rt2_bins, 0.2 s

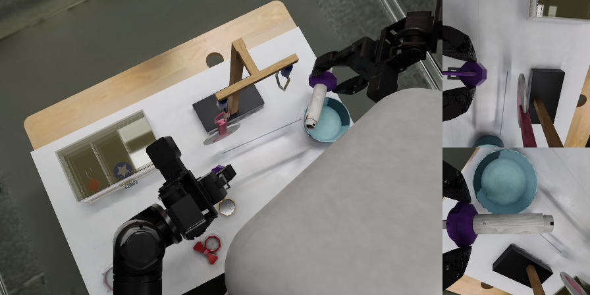R 342 -303 100, 16 46 -87, 71 56 42, 66. L 247 26 127, 21 -36 -91, 4 -93 38, 37. Camera 157 65 1023, 16 -8 -98, -44 -90 0

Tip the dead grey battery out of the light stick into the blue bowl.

0 136 108 123 119 121 136 187 132 133 116 144 137 126 255
